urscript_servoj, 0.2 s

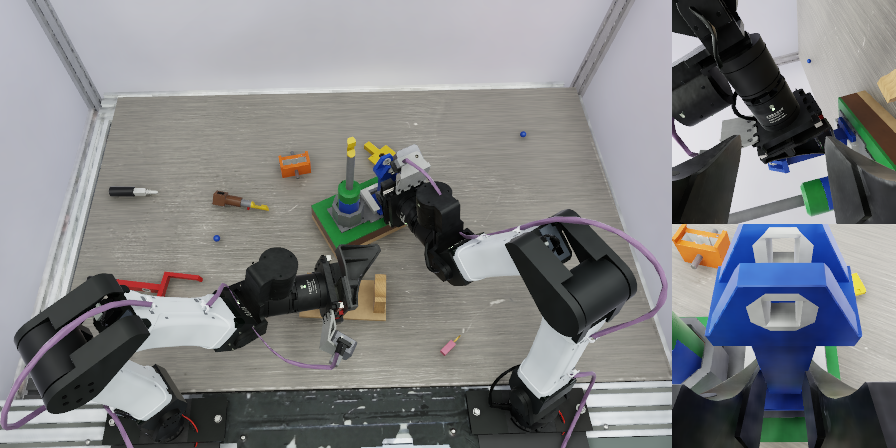R joints 30 100 37 48 4 1, 401 -89 91, 87 42 -26, 43 -90 0, 24. L joints -53 83 25 44 23 105, 217 -41 155, 22 -95 -23, 11 26 -96, 62. Camera -182 16 959, 51 -1 -86, -3 -100 -1
servoj([0.5189, 1.7438, 0.6403, 0.8417, 0.0732, 0.0120]) # right
rq_move(186) # right
servoj([-0.9325, 1.4482, 0.4372, 0.7606, 0.3979, 1.8388]) # left
rq_move(77) # left

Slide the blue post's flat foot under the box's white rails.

servoj([0.5139, 1.7668, 0.6635, 0.8622, 0.0671, 0.0106]) # right
rq_move(217) # right
